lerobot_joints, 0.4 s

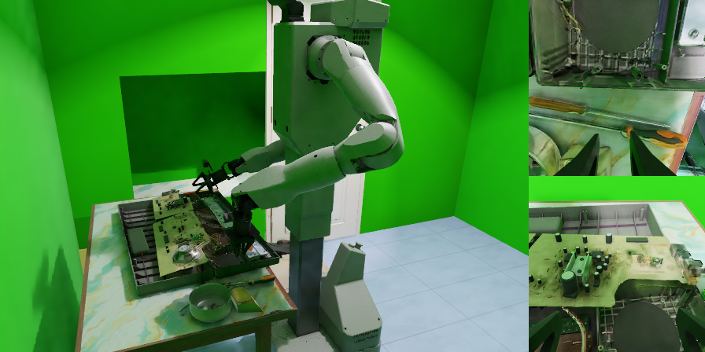R joints 28 -3 -2 103 -3 -7 0, 446 -262 116, 92 -4 -38, -4 -100 1, 89. L joints 19 64 -55 -99 -4 32 51, 420 337 105, 3 -14 -99, -99 -14 -1, 24. Torso joints -46. Base. Camera 742 1428 791, -33 -88 -34, -94 35 0
{"right_j1.pos": 28.4, "right_j2.pos": -3.1, "right_j3.pos": -2.4, "right_j4.pos": 102.9, "right_j5.pos": -3.5, "right_j6.pos": -6.9, "right_j7.pos": -0.5, "right_grip.pos": 99, "left_j1.pos": 18.7, "left_j2.pos": 64.2, "left_j3.pos": -55.3, "left_j4.pos": -99.1, "left_j5.pos": -4.0, "left_j6.pos": 31.7, "left_j7.pos": 51.3, "left_grip.pos": 27, "t1.pos": -46.3, "forward.pos": 0.0, "left.pos": 0.0, "turn_left.pos": 0.0}

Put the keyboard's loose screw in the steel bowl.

{"right_j1.pos": 28.4, "right_j2.pos": -3.1, "right_j3.pos": -2.4, "right_j4.pos": 102.9, "right_j5.pos": -3.5, "right_j6.pos": -6.9, "right_j7.pos": -0.5, "right_grip.pos": 99, "left_j1.pos": 14.3, "left_j2.pos": 64.4, "left_j3.pos": -54.5, "left_j4.pos": -103.8, "left_j5.pos": -5.2, "left_j6.pos": 32.8, "left_j7.pos": 49.0, "left_grip.pos": 27, "t1.pos": -46.3, "forward.pos": -0.1, "left.pos": 0.0, "turn_left.pos": 0.0}
